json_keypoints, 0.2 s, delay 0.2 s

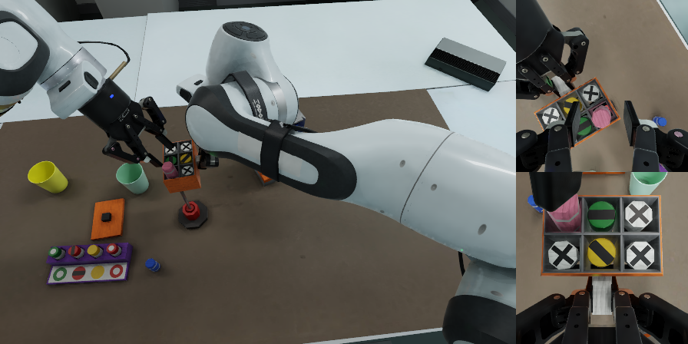R 533 92 228, -5 35 -93, 100 8 -2, 19. L 494 156 330, -23 -48 -85, -90 44 -1, 46. Camera 145 -5 810, 51 -5 -86, -10 -99 0
{"right": {"points": [538.7, 49.4, 340.1, 513.8, 90.4, 228.3, 552.8, 93.4, 227.6]}, "left": {"points": [521.7, 213.6, 431.9, 464.6, 170.3, 330.2, 524.0, 141.5, 330.5]}}

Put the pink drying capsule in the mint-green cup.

{"right": {"points": [538.1, 49.3, 339.5, 522.7, 90.8, 227.5, 542.6, 92.4, 227.2]}, "left": {"points": [523.1, 214.8, 403.3, 465.6, 171.5, 301.8, 524.7, 142.9, 301.8]}}
